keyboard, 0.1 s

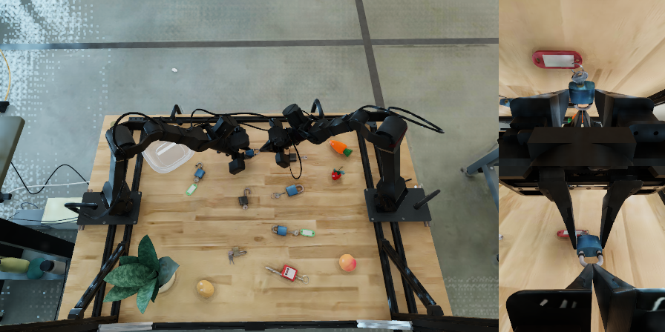R 44 990 525, -82 57 -10, -12 0 99, 0. L -10 1005 518, 70 71 9, -12 -1 99, 30. Camera 1037, -1 91 42, 100 1 0

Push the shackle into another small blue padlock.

R> f1 L> a1 f1 x12
